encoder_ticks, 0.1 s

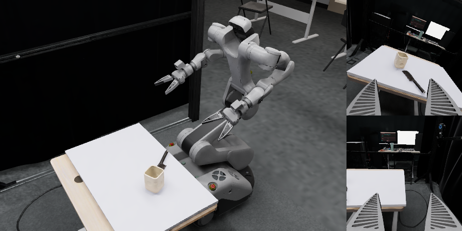R joints -143 3 9 -167 5 -24 6, 214 -261 244, 94 0 -35, 0 -100 1, 119. L joints 142 -18 -9 -166 -17 30 -12, 208 258 231, 93 0 -37, 13 -94 33, 119. Base. Camera 1138 1362 1309, -44 -70 -56, -85 53 0
422,2085,2152,151,2107,1771,2116,119,3661,1840,1948,155,1854,2388,1915,119,0,0,2048

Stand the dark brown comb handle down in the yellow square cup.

422,2085,2152,151,2107,1771,2116,119,3661,1840,1948,155,1854,2388,1916,119,10,0,2048
